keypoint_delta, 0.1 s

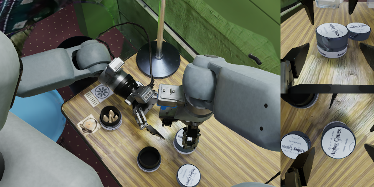R 126 881 320, 0 100 -1, 12 1 99, 77. L 88 909 351, 75 27 -60, -63 1 -78, 77. Camera 960, 0 89 45, 100 0 0

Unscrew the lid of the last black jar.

R501499500501501496502500505 L507512505488500493499501495
